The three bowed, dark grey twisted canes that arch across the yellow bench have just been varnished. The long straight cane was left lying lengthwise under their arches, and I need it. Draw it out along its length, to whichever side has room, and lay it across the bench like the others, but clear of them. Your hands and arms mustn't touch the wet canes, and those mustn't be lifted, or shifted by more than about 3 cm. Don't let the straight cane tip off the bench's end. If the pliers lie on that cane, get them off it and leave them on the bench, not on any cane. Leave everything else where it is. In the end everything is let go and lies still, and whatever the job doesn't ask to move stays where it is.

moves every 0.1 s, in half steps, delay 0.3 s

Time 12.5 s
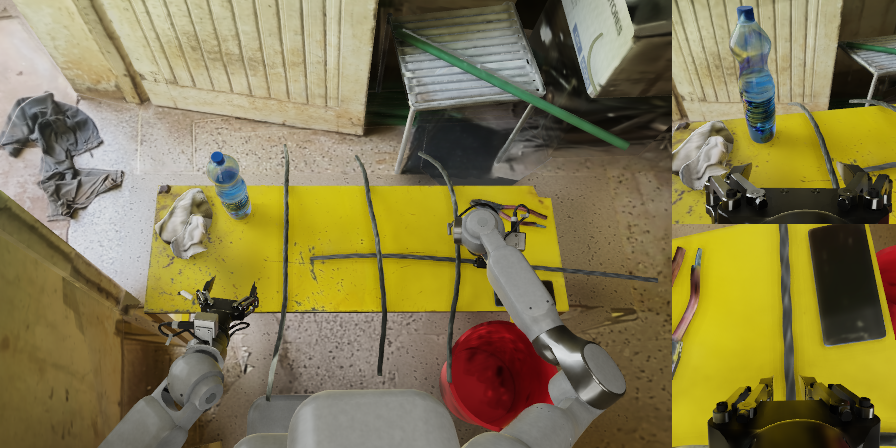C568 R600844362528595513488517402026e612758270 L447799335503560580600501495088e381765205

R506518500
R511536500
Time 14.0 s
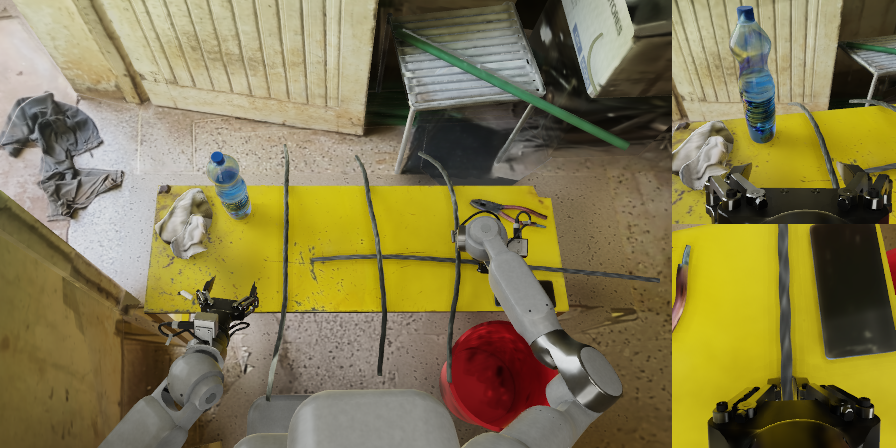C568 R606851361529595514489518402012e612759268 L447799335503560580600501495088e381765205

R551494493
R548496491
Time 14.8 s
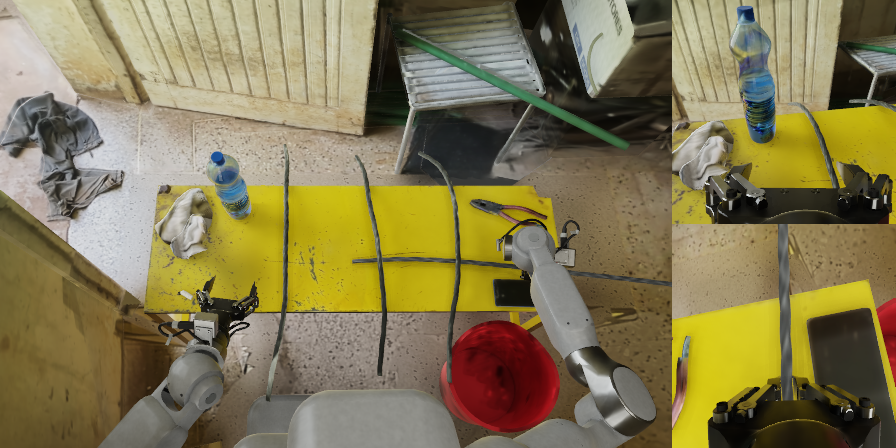C568 R631848357532593517487522403012e620753259 L447799335503560580600501495088e381765205

R554494491
R550492492501502499490
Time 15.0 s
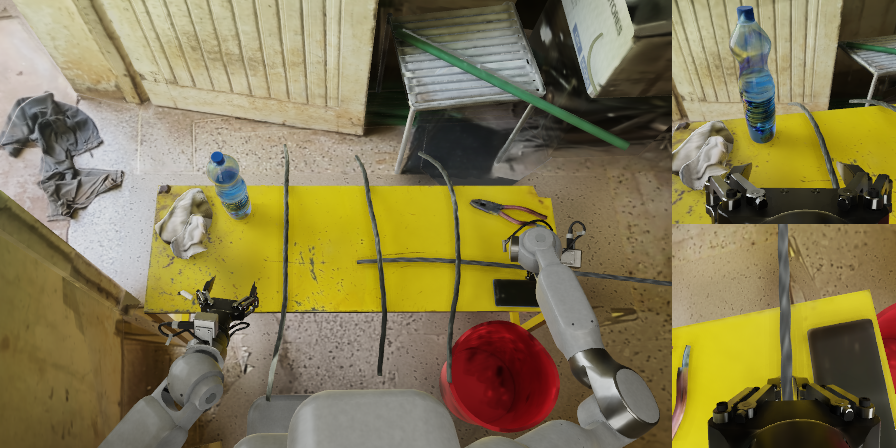C568 R636848356532593518487523404012e621752258 L447799335503560580600501495088e381765205

R561488492504502499490
R580486486504504496490
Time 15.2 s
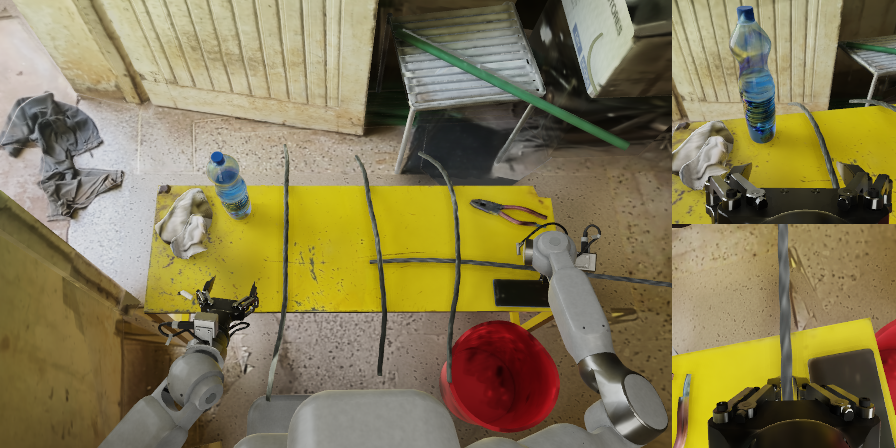C568 R643847355534592518486524404012e623751256 L447799335503560580600501495088e381765205

R553492489
R550492492503502497490e502504487
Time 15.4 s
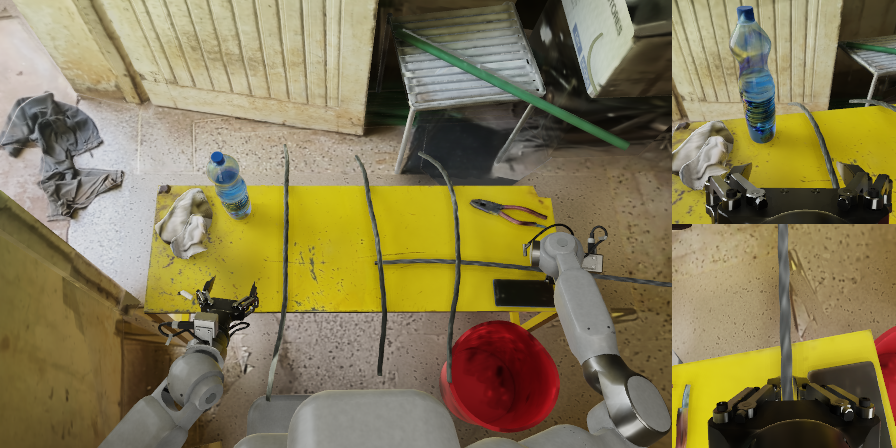C568 R647846354534592519486525404012e624750255 L447799335503560580600501495088e381765205

R561488492e503504486
R577486486503504497490
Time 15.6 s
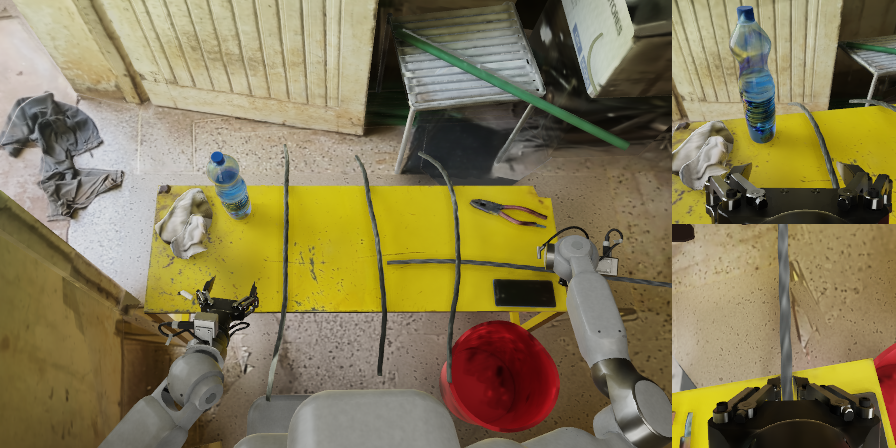C568 R655845353535591520486526405012e625748253 L447799335503560580600501495088e381765205

R554488491502504496490
R553488492502504496490
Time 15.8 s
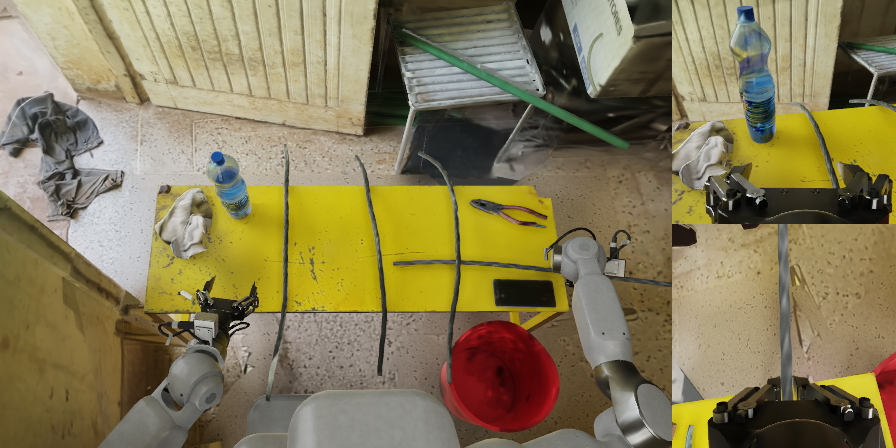C568 R659845352536591521486527405012e625748252 L447799335503560580600501495088e381765205

R561486492504502496490
R578480487505502493490
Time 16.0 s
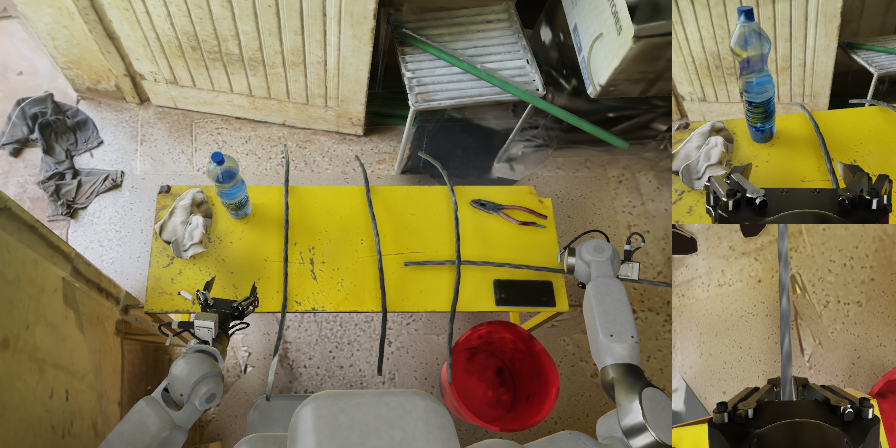C568 R665844351536591521485528405012e626748251 L447799335503560580600501495088e381765205

R554484488
R548484491502502496490
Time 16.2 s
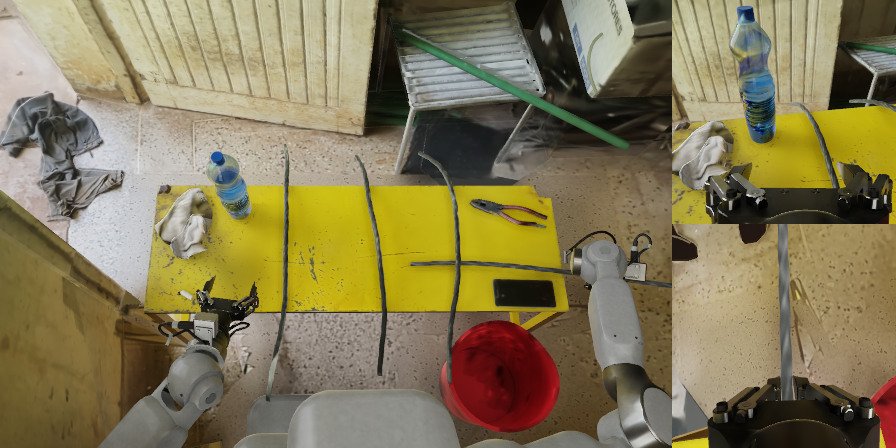C568 R671843350538590521485529405012e626747251 L447799335503560580600501495088e381765205

R561478492503502494490
R577472489503504494490e500498500
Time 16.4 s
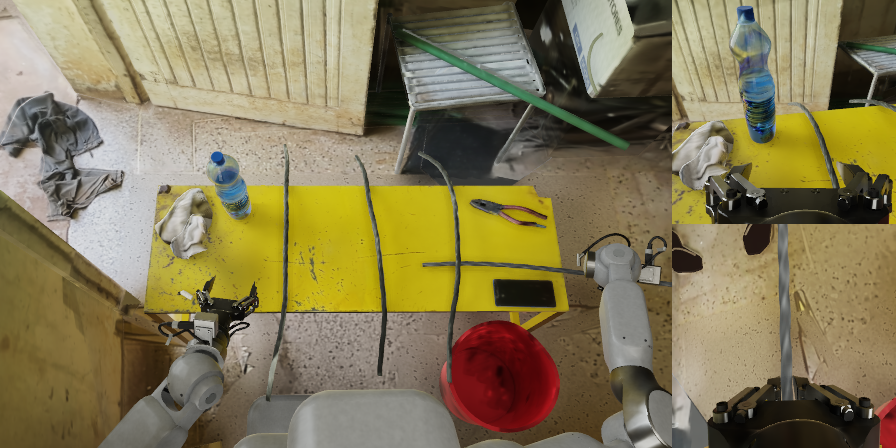C568 R678841349540589522485530406012e627746250 L447799335503560580600501495088e381765205

R554480494e499502501
R546486493503504497490
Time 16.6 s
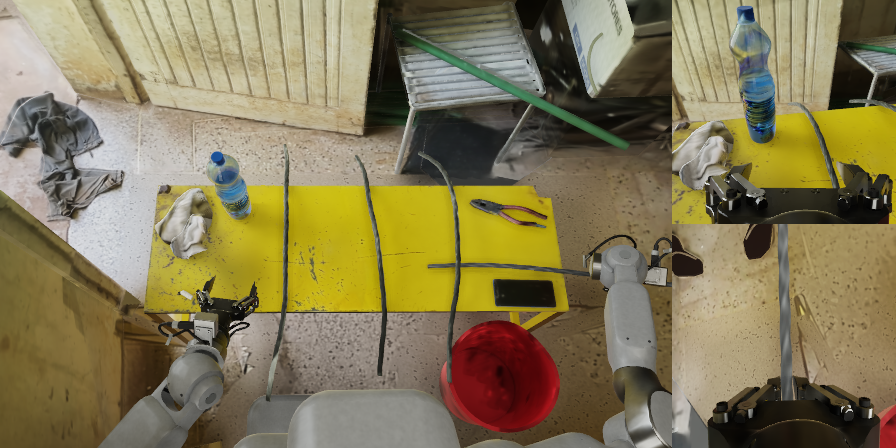C568 R682840348541589522485530406012e627745250 L447799335503560580600501495088e381765205

R547484495503502494490
R550482492
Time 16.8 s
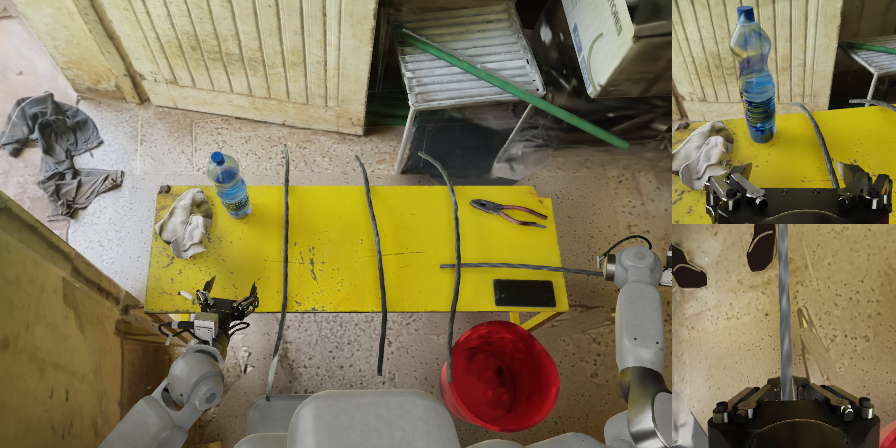C568 R689837347543588523485531406012e627745250 L447799335503560580600501495088e381765205

R540484493
R533486494502502496490
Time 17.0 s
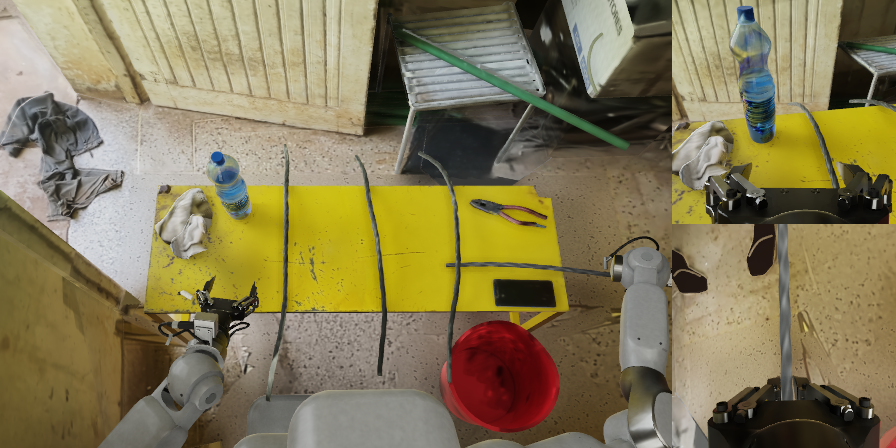C568 R693836346544587523485532407012e627745250 L447799335503560580600501495088e381765205

R523490498
R519492496
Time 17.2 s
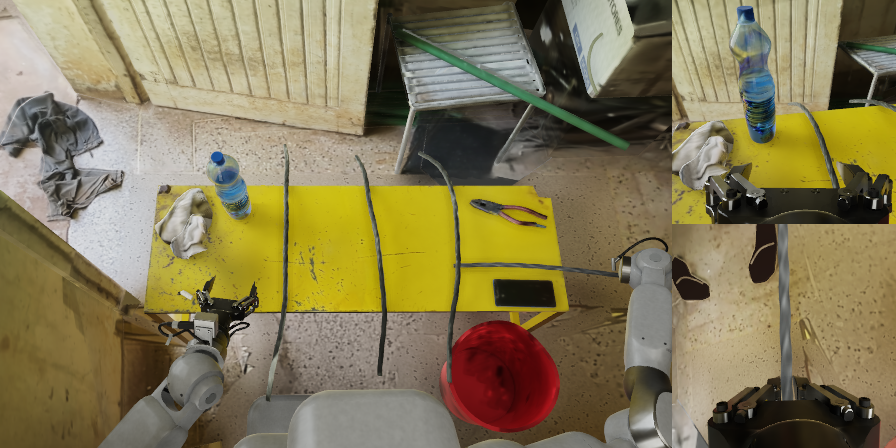C568 R697835345545587523485533407012e628744250 L447799335503560580600501495088e381765205

R517492498
R518492499
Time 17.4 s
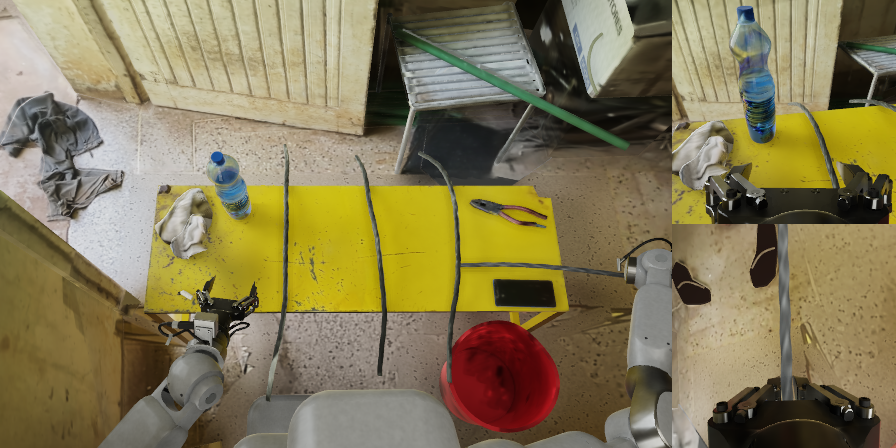C568 R700834345546586523484533407012e628744251 L447799335503560580600501495088e381765205

R518492499
R517494498501500499490
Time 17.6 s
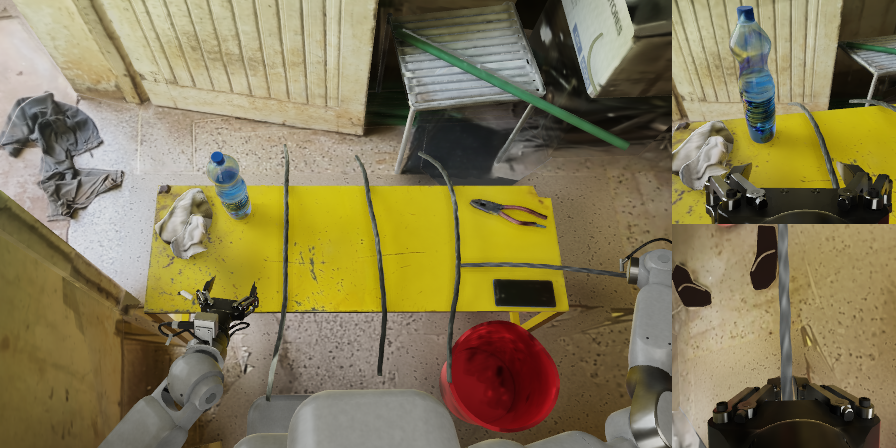C568 R701834345546586523484534407012e628744251 L447799335503560580600501495088e381765205

R516496499
R511496498
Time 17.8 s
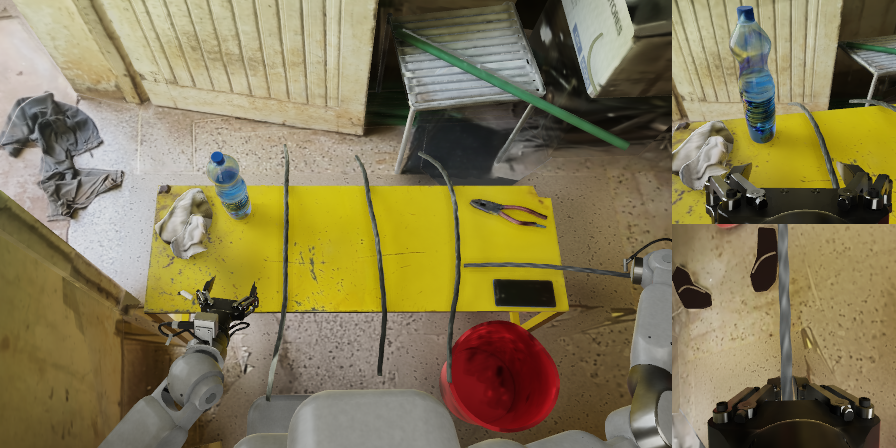C568 R703833344546586523484534407012e628744251 L447799335503560580600501495088e381765205

R507496499
hold
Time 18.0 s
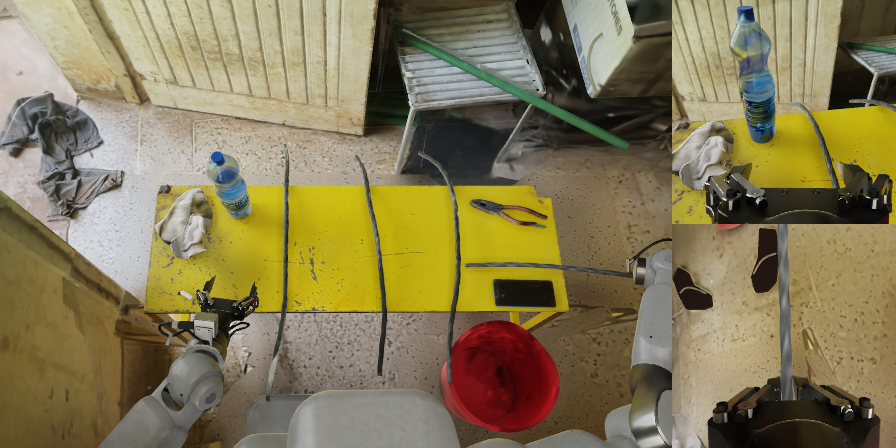C568 R704832344546585524485534407012e627743252 L447799335503560580600501495088e381765205

hold
hold
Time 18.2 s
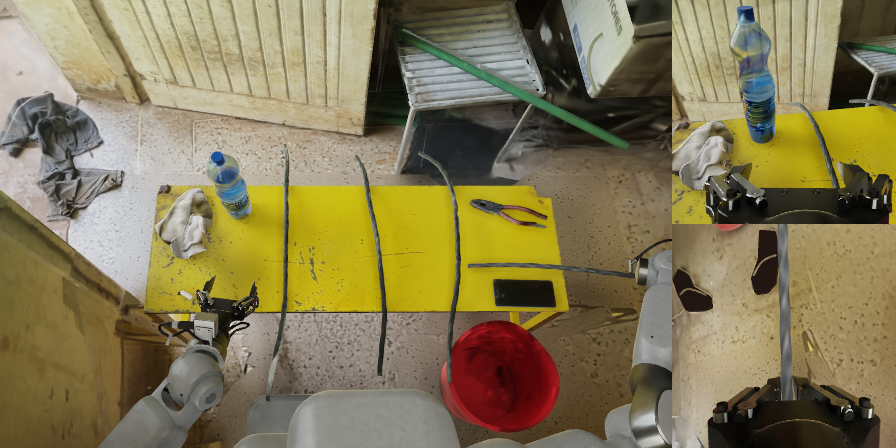C568 R705832344546585524485534407012e627743252 L447799335503560580600501495088e381765205

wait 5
R497486500501498507490
R494470503502494517490
R474458505503488521490
R453458508502484523490
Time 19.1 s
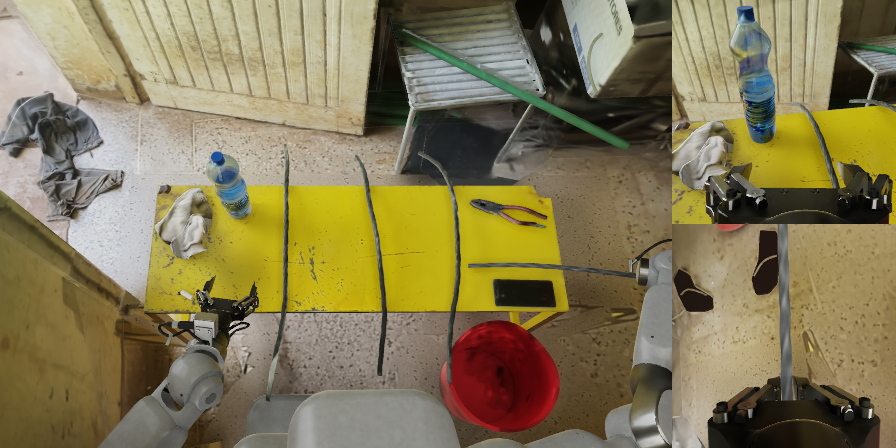C568 R705832344545586524485534407012e628743252 L447799335503560580600501495088e381765205

R434478512499482514490
R426492517498482504490
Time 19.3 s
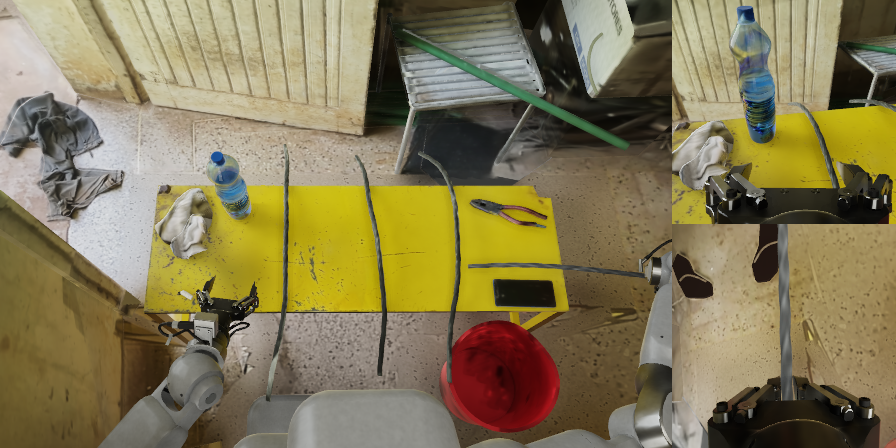C568 R704828344538589526486534407012e629741251 L447799335503560580600501495088e381765205

R420502514497480500490
R444500511499486501490e502508479
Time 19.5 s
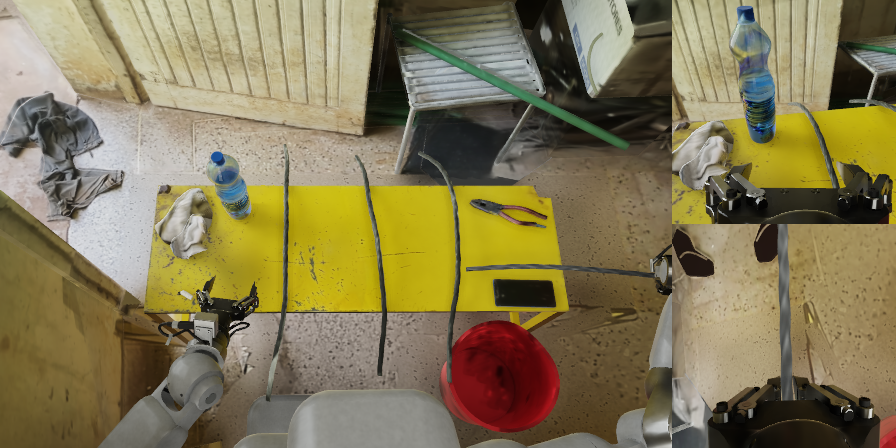C568 R699825345530591528489533406012e630738249 L447799335503560580600501495088e381765205

R446500509499486501490e499512482
R433500513499484501490
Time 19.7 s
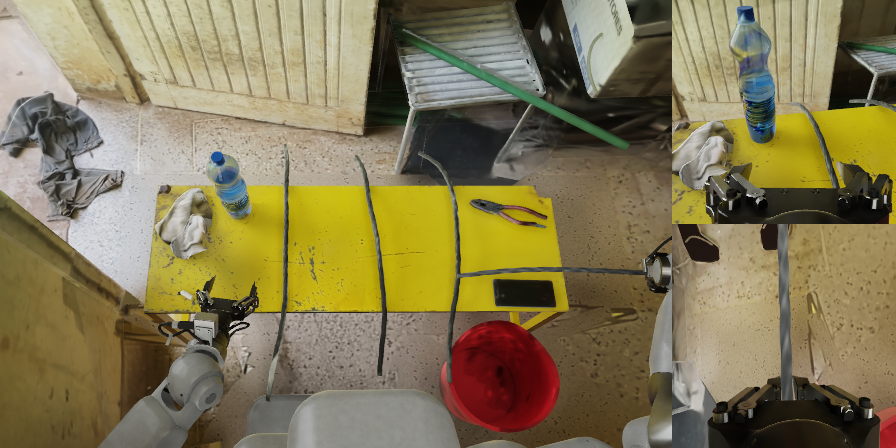C568 R692824346528591530495532405012e631737246 L447799335503560580600501495088e381765205

R420500514499482501490
R449498509500488500490
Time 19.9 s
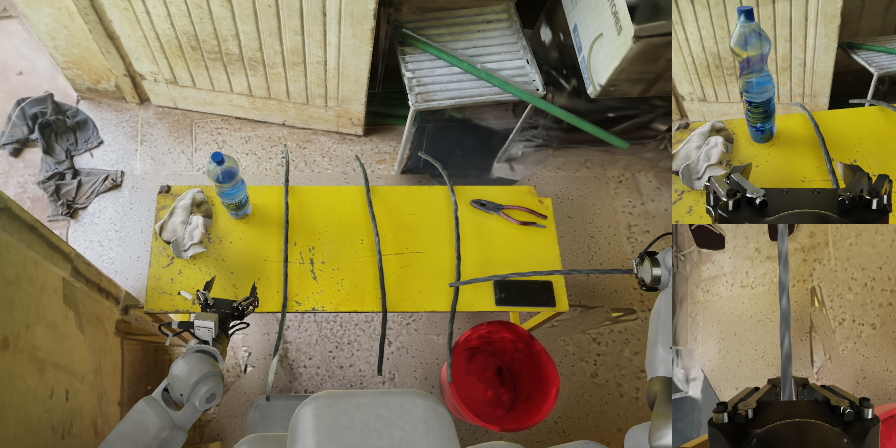C568 R688824347527592530499532405012e631737244 L447799335503560580600501495088e381765205

R449498509500488500490
R436496510499484499490
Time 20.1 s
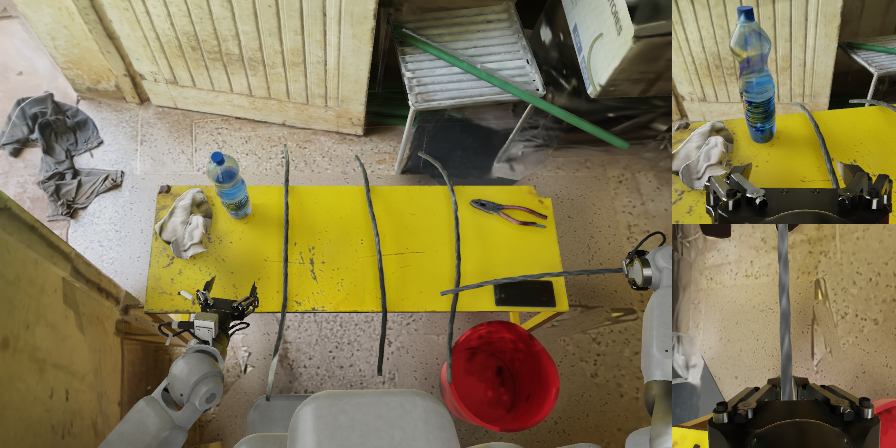C568 R679824348524592531505531405012e632738242 L447799335503560580600501495088e381765205

R420498514499480501490e498512489
R446500506499488501490e496516493
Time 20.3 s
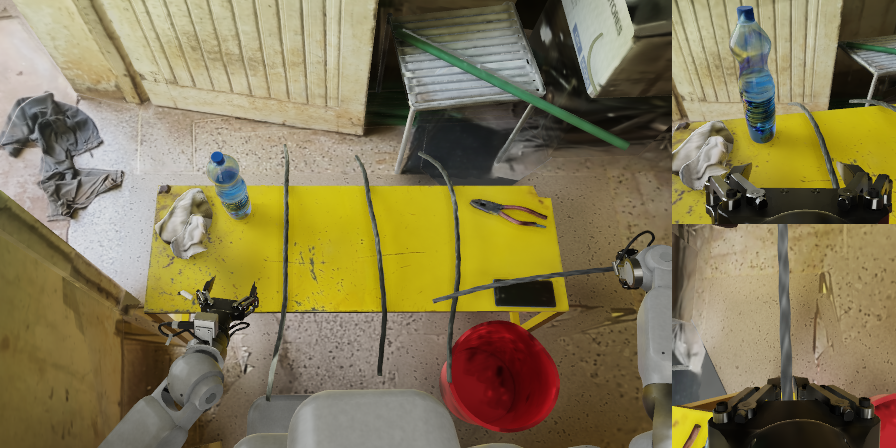C568 R674824349523592532509531405012e632737241 L447799335503560580600501495088e381765205

R446500509500488500490
R436498510499484499490
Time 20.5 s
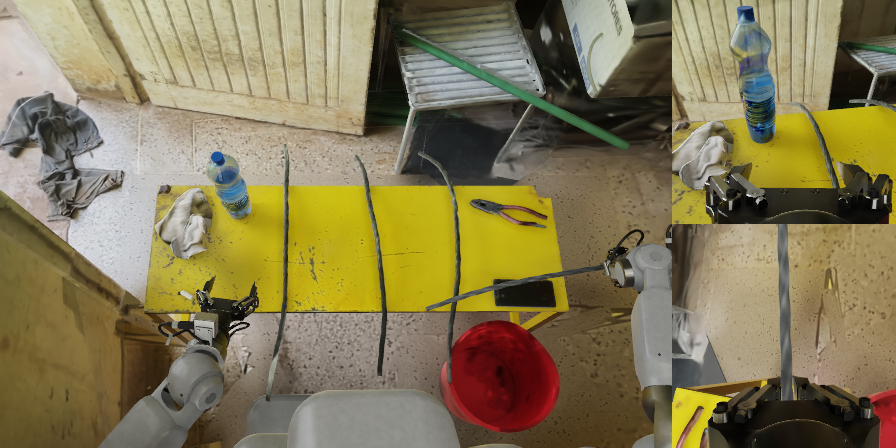C568 R668823350521592533515530406012e632736240 L447799335503560580600501495088e381765205

R422498513499482501490
R447500505499488501490
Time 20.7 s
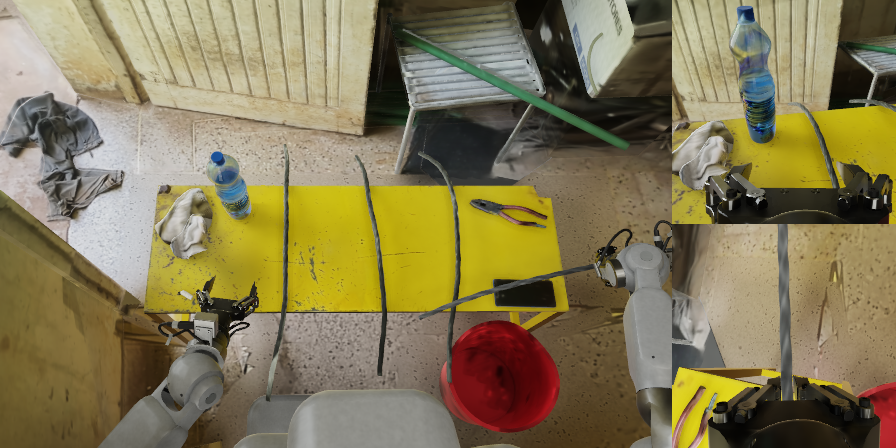C568 R663824351520592533519530406012e632738239 L447799335503560580600501495088e381765205

R446502506500486500490
R433504507499482499490
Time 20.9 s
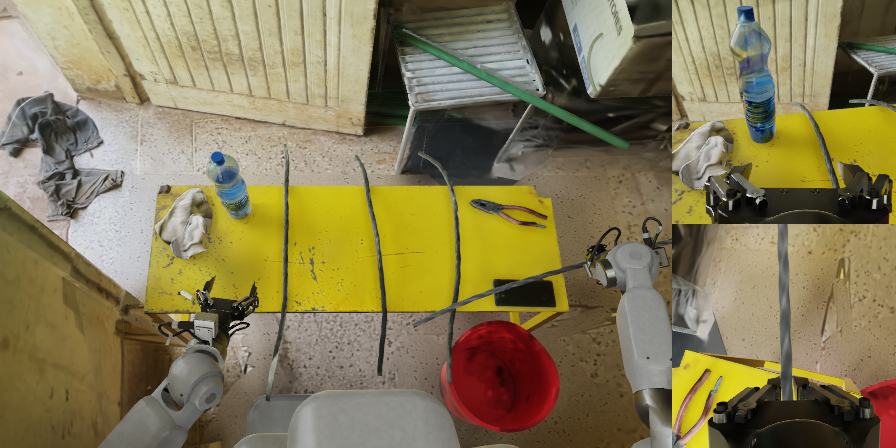C568 R656823352518592534524530408012e632738239 L447799335503560580600501495088e381765205

R420502511497480500490e491524502
R445500508499488501490e493522504
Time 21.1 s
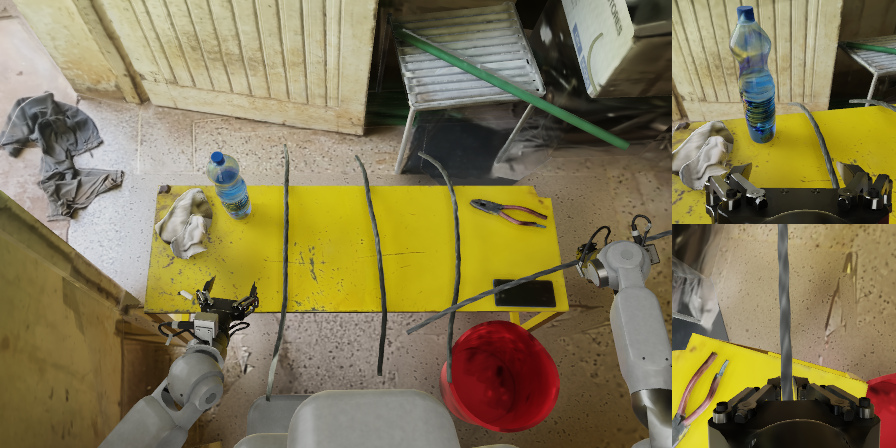C568 R651823353516592535528530409012e632738239 L447799335503560580600501495088e381765205

R446498509500488500490
R437498509499482499490
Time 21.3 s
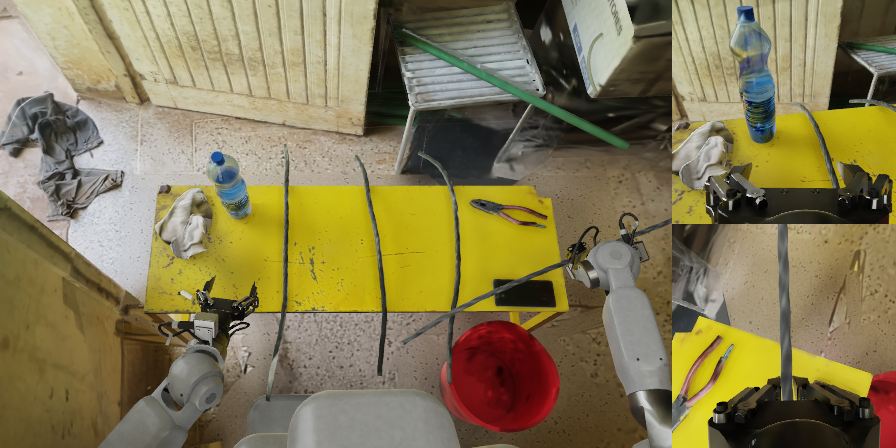C568 R644823353515592535535528411012e632739239 L447799335503560580600501495088e381765205

R417502514497478500490
R446502509497486500490
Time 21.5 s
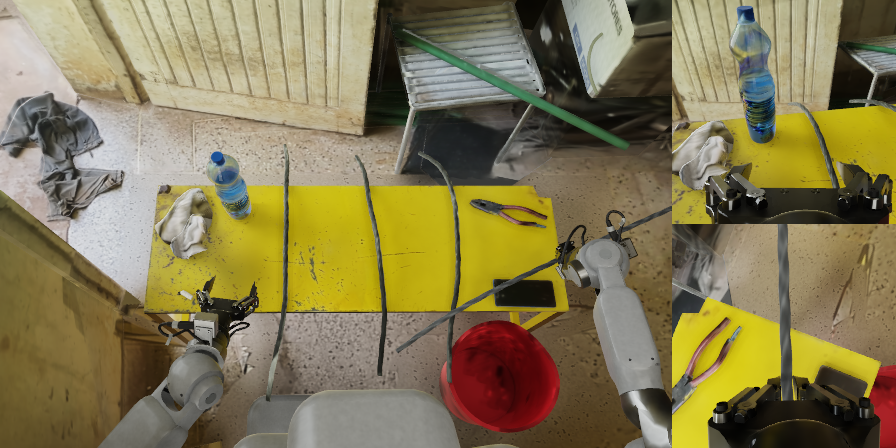C568 R639823354513593535539528412012e631741239 L447799335503560580600501495088e381765205

R446500509499486501490
R437500509499484499490
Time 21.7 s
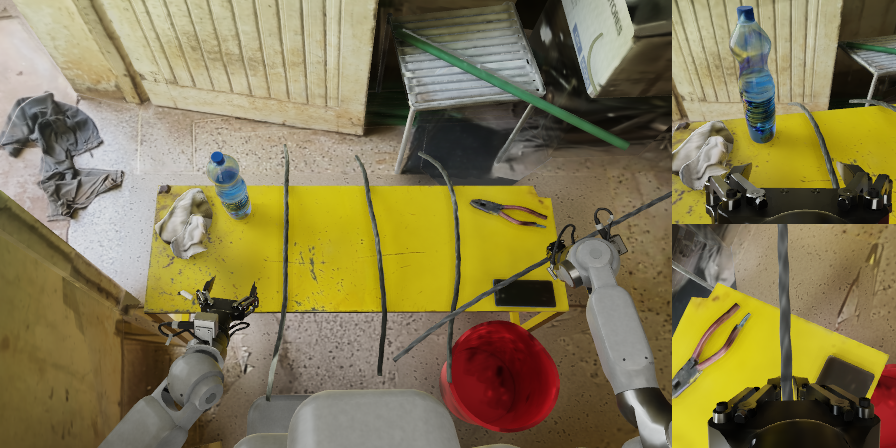C568 R634823355512593536543528414012e631741240 L447799335503560580600501495088e381765205

R419502512499480501490
R443500506499486501490
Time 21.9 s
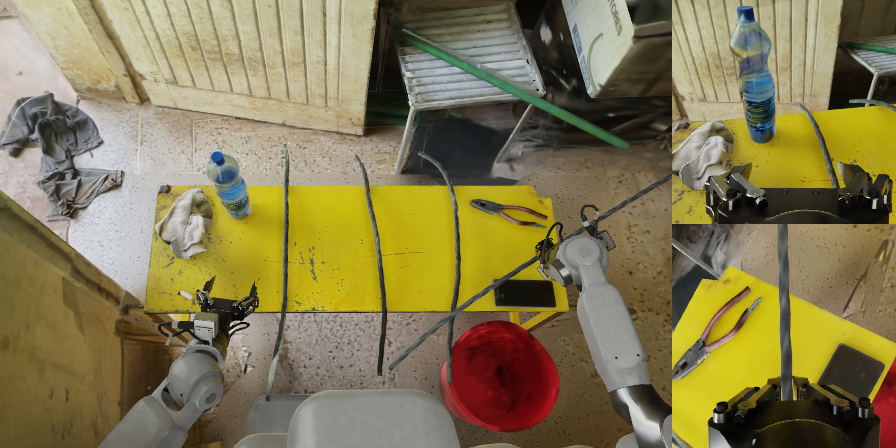C568 R628824356510593535548527416012e630743241 L447799335503560580600501495088e381765205

R449498507499486499490
R436500510499482499490
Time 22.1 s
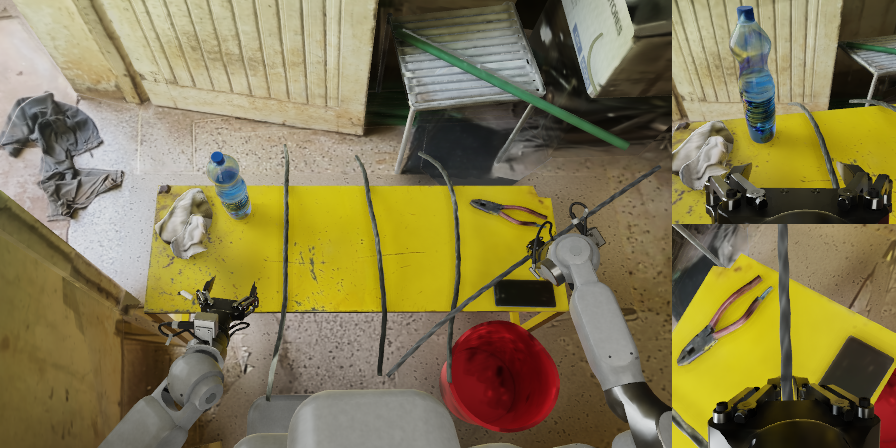C568 R621824357508593535554526420012e629745243 L447799335503560580600501495088e381765205

R416502512499478501490
R447500508500486500490
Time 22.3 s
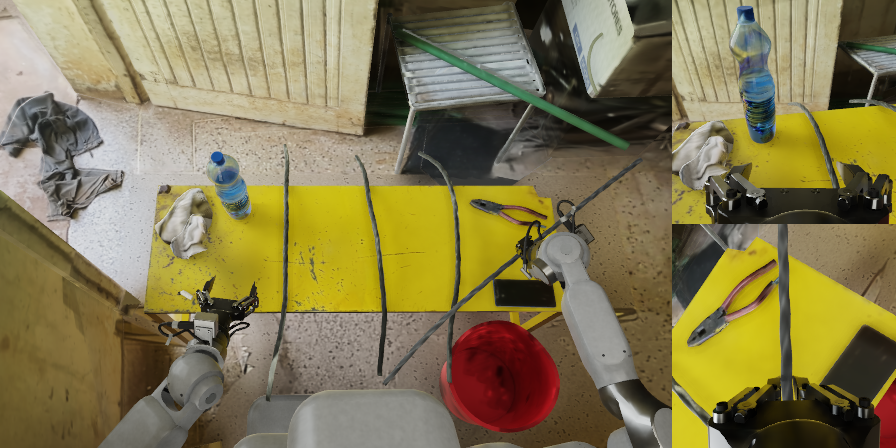C568 R616824358506593535557526422012e628746244 L447799335503560580600501495088e381765205

R447498508500486500490
R437498509499482499490
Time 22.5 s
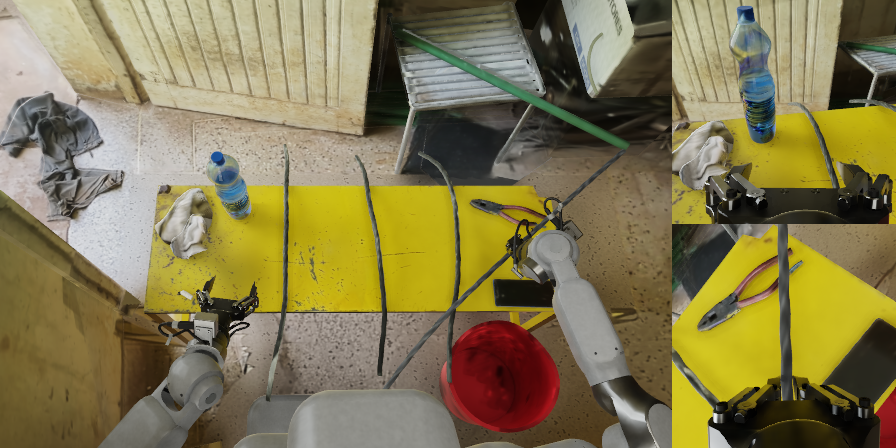C568 R608824359504594535563524427012e627748246 L447799335503560580600501495088e381765205

R419500512500480500490e490504528
R447500508500488500490e498492521
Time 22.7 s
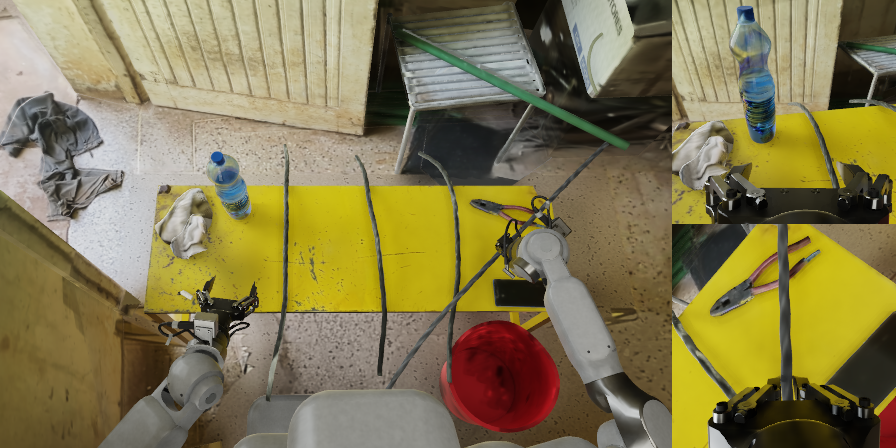C568 R603824360503594535567524430012e626750248 L447799335503560580600501495088e381765205

R449498507500486500490
R437498509500482500490
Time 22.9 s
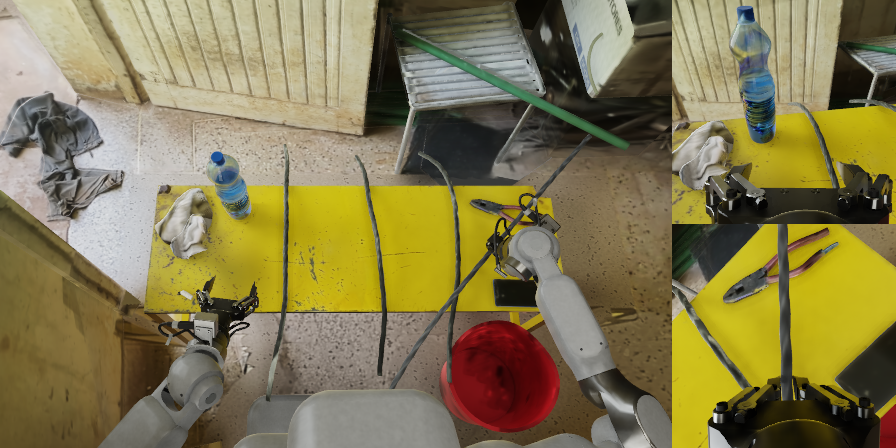C568 R597824361501594535572524434012e625751250 L447799335503560580600501495088e381765205

R419500510500480500490
R447500508500488500490
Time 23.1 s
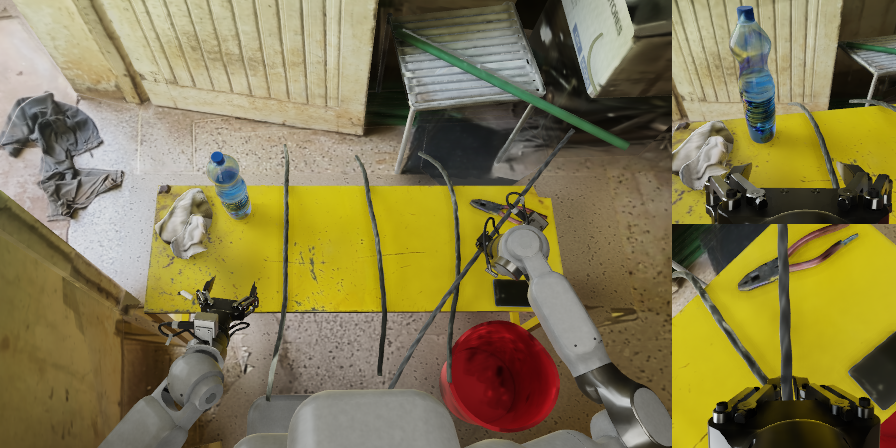C568 R592824361499594535575523438012e624751252 L447799335503560580600501495088e381765205

R447498508500488500490e493492528
R437500509499484499490e491490538
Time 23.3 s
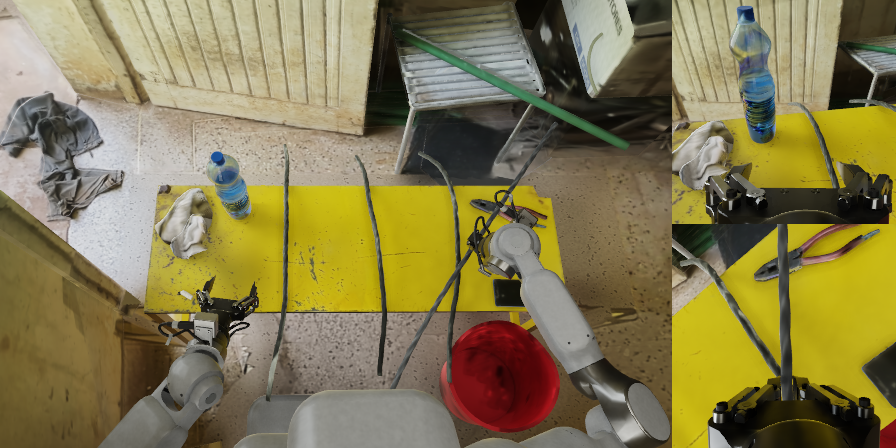C568 R585824362497594534579523443012e623752254 L447799335503560580600501495088e381765205

R423500511499480499490
R447498508499488499490
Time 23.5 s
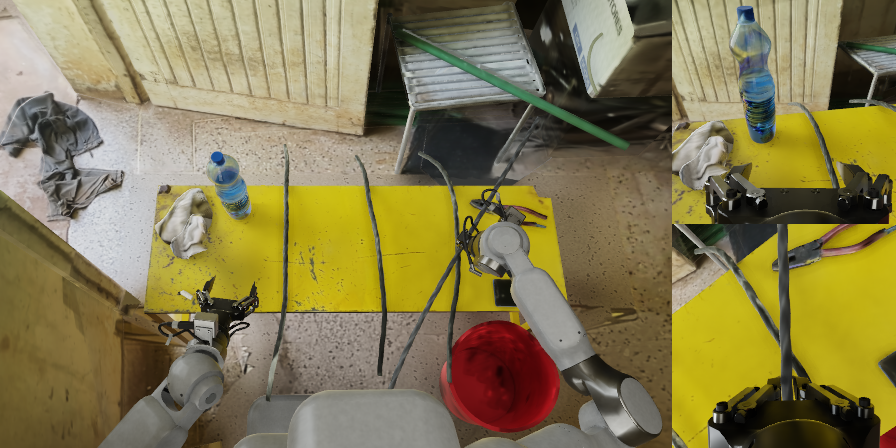C568 R580824363496594534581523446012e621753256 L447799335503560580600501495088e381765205

R452500507499490499490
R439500510499486499490e486492538
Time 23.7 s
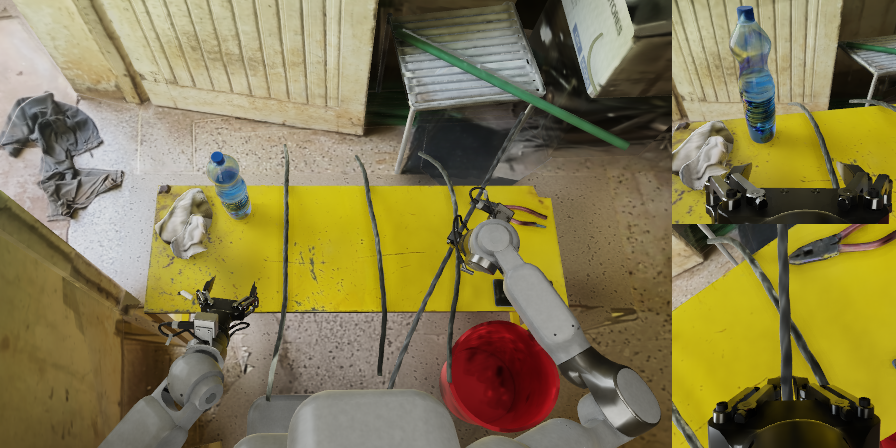C568 R573824364494594533585522452012e620752260 L447799335503560580600501495088e381765205

R422502510500482500490e483488546
R453498508501488499490
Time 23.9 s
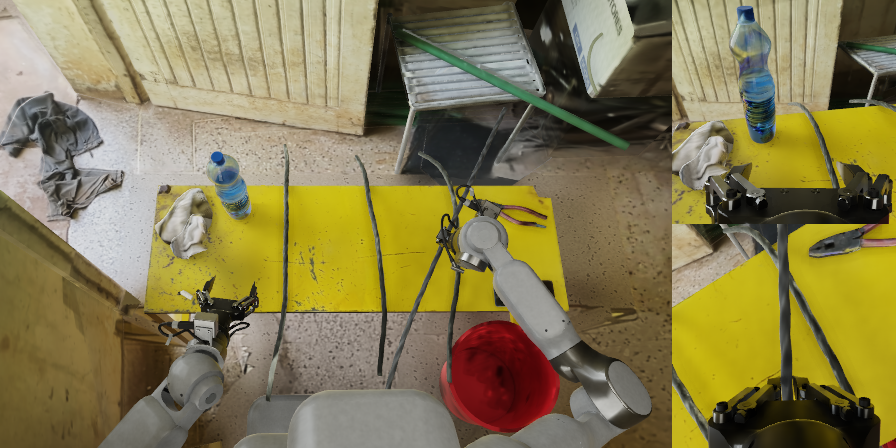C568 R568824365494594533587521455012e618753264 L447799335503560580600501495088e381765205

R450500508499488499490
R436500510499484499490
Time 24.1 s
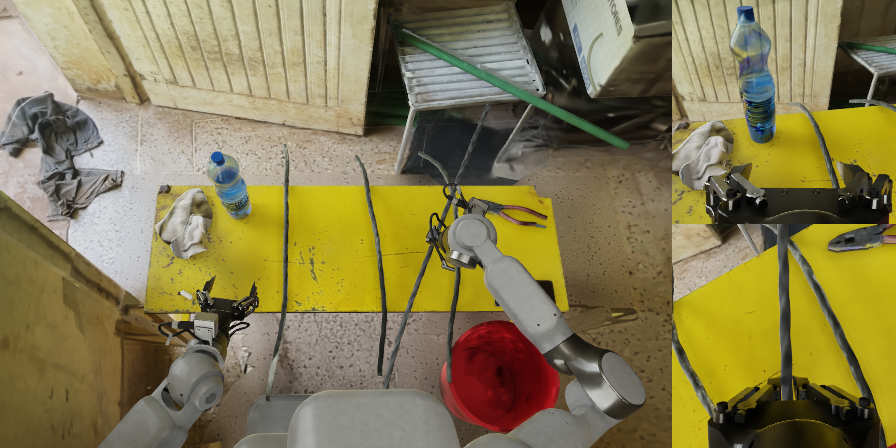C568 R561825366492594532589521460012e616753267 L447799335503560580600501495088e381765205

R420500511500482500490e476488547
R454500507499490499490e490474536
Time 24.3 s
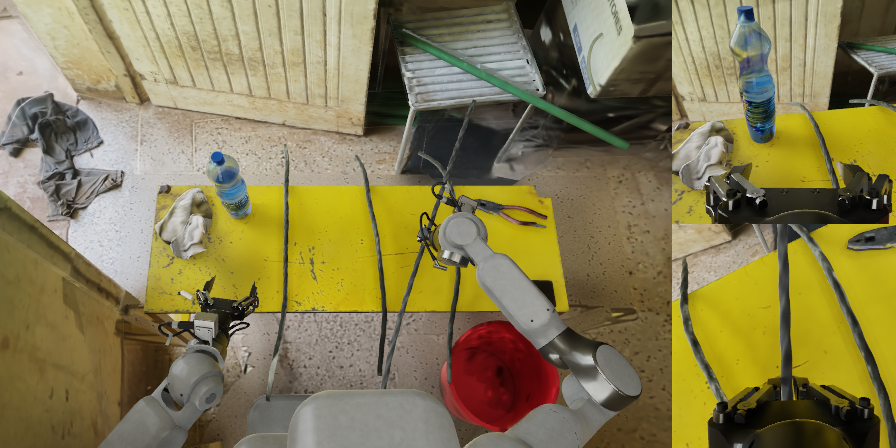C568 R556825366491594532591520464012e615753270 L447799335503560580600501495088e381765205

R454498510500490497490
R439500510501486499490
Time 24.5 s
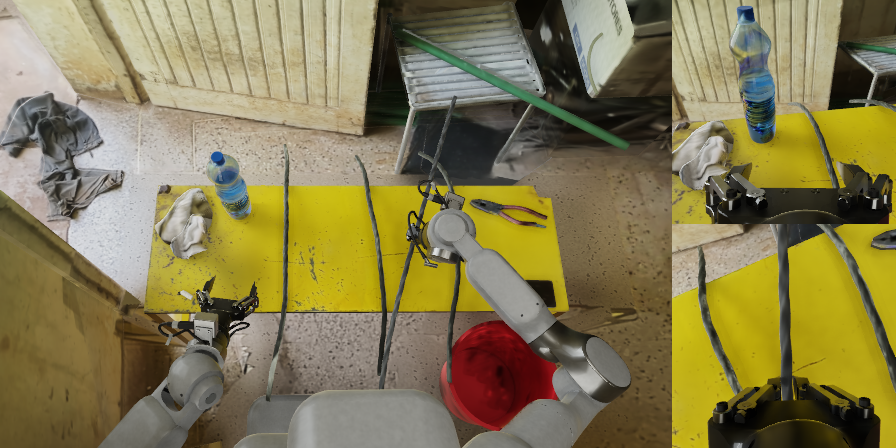C568 R549825367489595531593520470012e612753274 L447799335503560580600501495088e381765205

R420502508500482500490
R452500507500488500490e482478536
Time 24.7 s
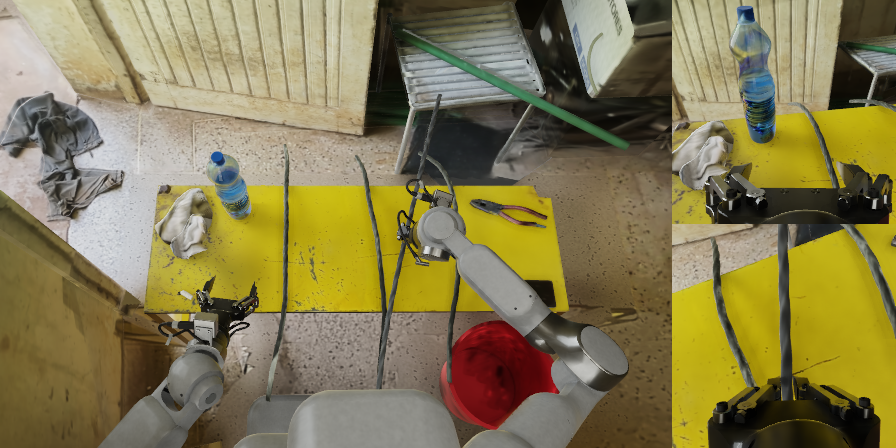C568 R544825368489595530594519473012e610751278 L447799335503560580600501495088e381765205

R453500508499488499490e483470538
R446500512500486497490
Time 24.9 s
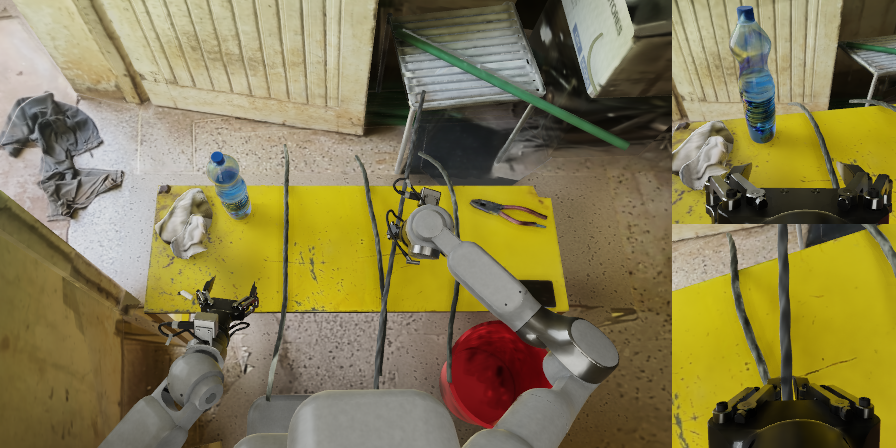C568 R539825369488595530596519477012e608752280 L447799335503560580600501495088e381765205

R422500510500484500490
R450500505500490500490
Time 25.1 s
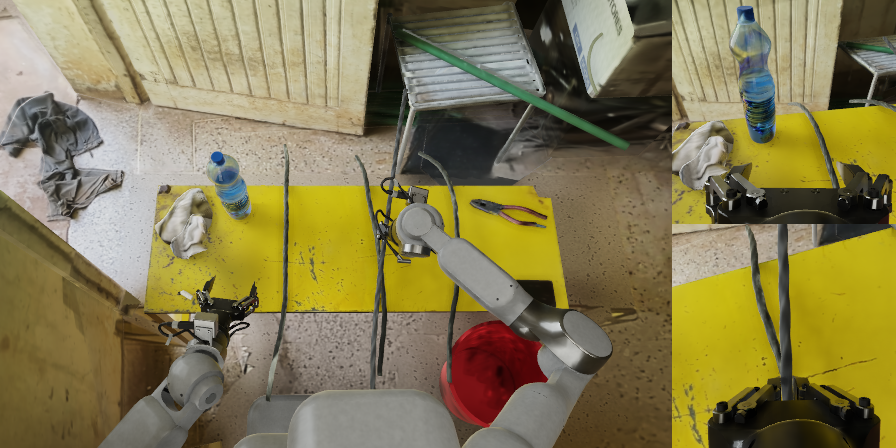C568 R532825370486595529597519483012e605750285 L447799335503560580600501495088e381765205

R453506508501490499490e473478533
R443514512500488497490e464476541
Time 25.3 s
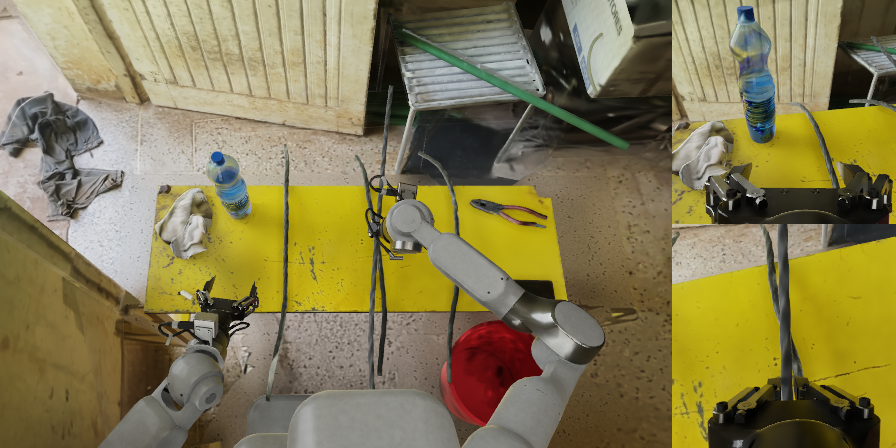C568 R525825371485595528598518489012e602749289 L447799335503560580600501495088e381765205

R427514510499486499490
R454510507500492500490
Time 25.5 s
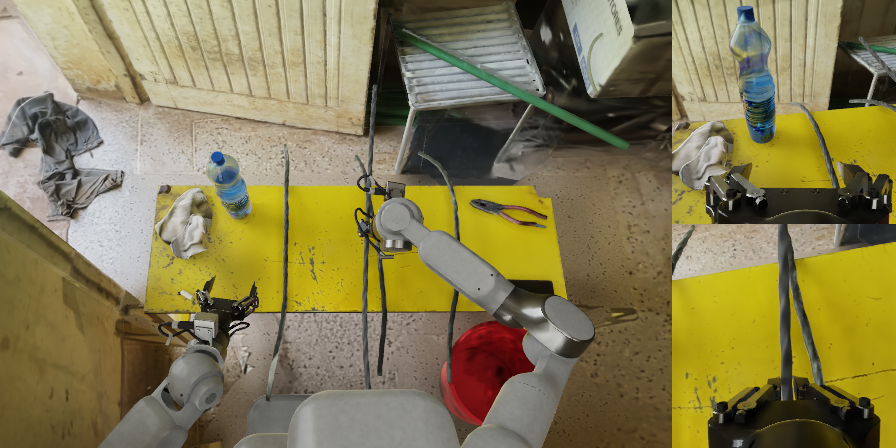C568 R521825371484595528598519492012e599749291 L447799335503560580600501495088e381765205

R462522506
R453538508500496500490e459492527
